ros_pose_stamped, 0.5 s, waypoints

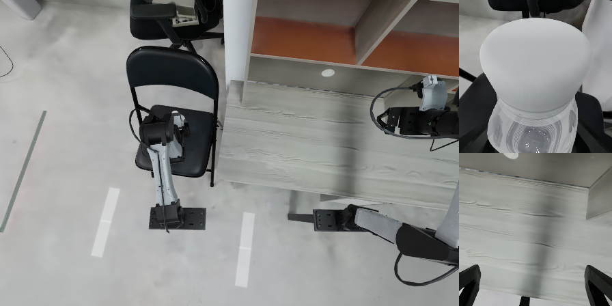R 280 -349 314, 48 1 -88, 3 -100 0, 98. L 459 377 -154, 87 13 -48, 15 -99 -1, 65. Camera 24 116 879, 26 0 -97, 1 -100 0
right_pose: {position: {x: 0.2803, y: -0.3485, z: 0.3142}, orientation: {x: -0.969, y: -0.017, z: -0.248, w: 0.003}}
right_gripper: {position: 0.0982}
left_pose: {position: {x: 0.4592, y: 0.3773, z: -0.1545}, orientation: {x: -0.859, y: -0.063, z: -0.507, w: 0.040}}
left_gripper: {position: 0.0648}

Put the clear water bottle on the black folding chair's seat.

left_pose: {position: {x: 0.4642, y: 0.3785, z: -0.1633}, orientation: {x: -0.854, y: -0.062, z: -0.514, w: 0.039}}
left_gripper: {position: 0.0586}
